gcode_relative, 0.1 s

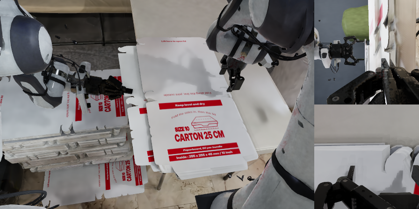R 480 -403 54, 0 1 -100, -100 0 0, 88. L 492 -10 30, -29 -96 -4, -1 4 -100, 3. Camera -42 35 747, 53 -17 -83, -17 -98 9

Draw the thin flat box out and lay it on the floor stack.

T1 G91 G1 X8.4 Y0.3 Z0.0
T2 G91 G1 X0.0 Y0.0 Z0.0 A0.0 B0.0 C0.0 S0.5
